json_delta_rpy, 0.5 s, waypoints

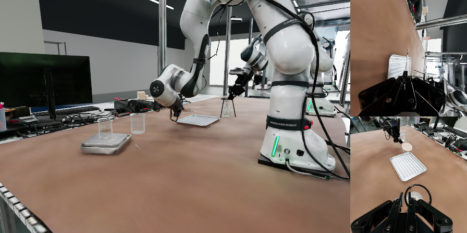R 424 -29 133, 26 59 -77, 91 -40 0, 18. L 547 363 105, 26 -89 -38, 11 -37 92, 2. Camera -121 1322 310, 58 -78 -21, -80 -60 0

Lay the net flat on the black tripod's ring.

{"right": {"position": {"x": -9.5, "y": -87.0, "z": 63.4}, "rotation": {"roll": 0.1, "pitch": 0.6, "yaw": 4.1}, "grip": 0.67}, "left": {"position": {"x": -36.2, "y": -104.2, "z": 57.8}, "rotation": {"roll": -8.1, "pitch": -1.6, "yaw": -4.1}, "grip": 0.00}}
